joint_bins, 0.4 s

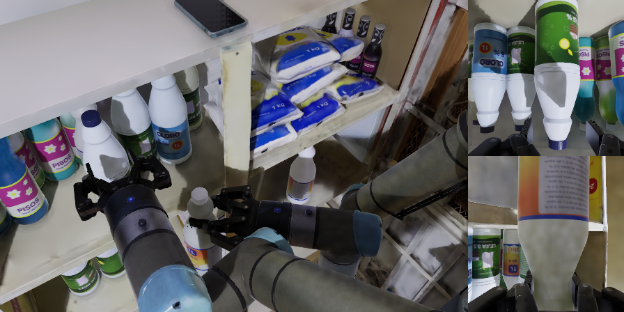R joints 120 -64 130 -242 -74 -1, 426 263 71, 69 72 -7, -72 69 0, 43. L joints 100 -100 135 -205 -104 3, 503 375 207, 98 -7 -18, 7 100 0, 65. Camera 20 443 712, 57 -36 -74, -54 -84 0

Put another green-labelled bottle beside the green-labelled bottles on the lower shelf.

128 128 128 128 128 128 12 124 139 119 125 132 127 191
